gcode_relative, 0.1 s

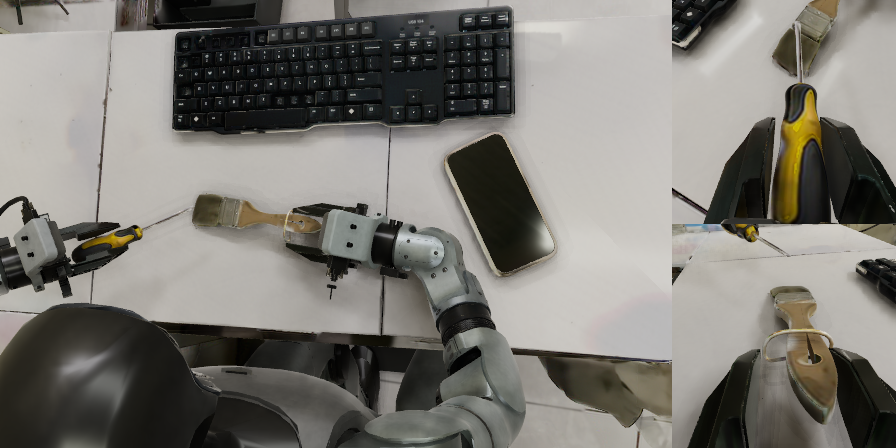R 189 43 29, 13 98 -15, 99 -14 -5, 37. L 164 270 62, 34 -74 -57, -90 -43 3, 25. Camera 146 -200 848, 6 23 -97, 5 -97 -23

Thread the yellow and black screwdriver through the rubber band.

T1 G91 G1 X0.0 Y0.0 Z0.0 A0.0 B0.0 C0.0 S33.0
T2 G91 G1 X0.6 Y-3.9 Z-0.2 A0.0 B-0.1 C-1.4 S11.9
